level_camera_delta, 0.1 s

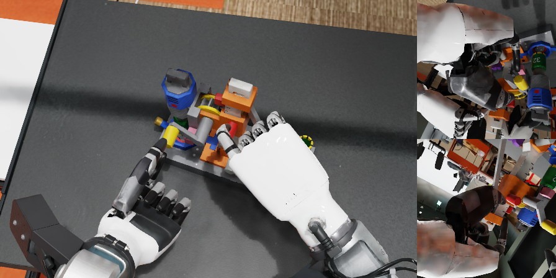R 34 589 265, -32 54 78, -64 -73 24, 28, tips 11 83 183, 0 126 182, -11 82 116, -28 85 117, -46 87 119. L -58 595 246, 35 -1 94, 7 -100 -4, 38, tips 6 -73 186, -4 -131 181, -16 -84 118, -33 -83 117, -51 -87 118. Camera 765, 0 91 41, 100 0 0

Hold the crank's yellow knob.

R500500500500500500509t500500500i500500500 L504503508500500499497t500500500i500500500m500500500
